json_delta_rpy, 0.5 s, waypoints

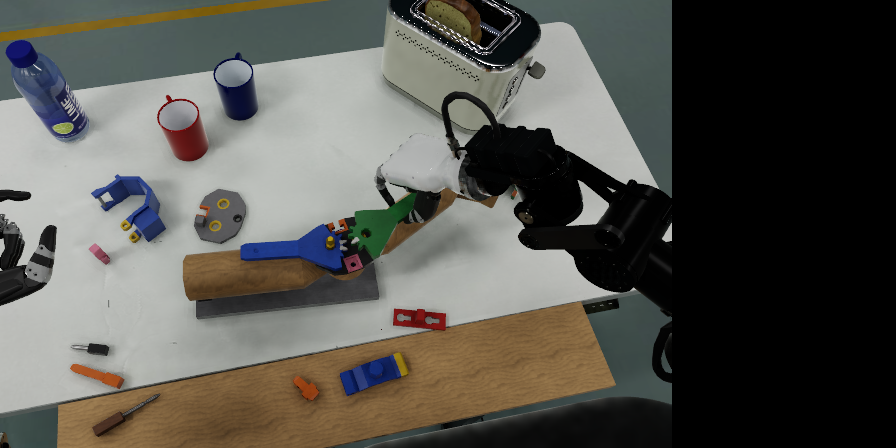R 459 -121 176, -26 45 -85, 87 50 0, 22, tips -59 125 175, -65 172 194, -64 126 142, -82 132 131, -102 138 120. L 419 281 363, 41 -87 27, 80 48 36, 34, tips 20 121 183, 21 192 193, 28 136 142, 50 141 136, 71 145 129. Camera 98 30 867, 46 -8 -89, -17 -99 0

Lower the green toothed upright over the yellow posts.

{"right": {"position": {"x": 17.0, "y": 3.1, "z": 2.3}, "rotation": {"roll": -0.7, "pitch": -1.1, "yaw": 0.2}, "grip": 0.00}, "left": {"rotation": {"roll": -0.1, "pitch": 0.0, "yaw": 0.0}, "grip": 0.44, "thumb": {"thumb_x": 0.1, "thumb_y": 0.9, "thumb_z": -0.1}, "index": {"index_x": 0.0, "index_y": -0.3, "index_z": 0.0}, "middle": {"middle_x": -0.1, "middle_y": 0.0, "middle_z": -0.1}, "ring": {"ring_x": 0.0, "ring_y": 0.0, "ring_z": -0.1}}}
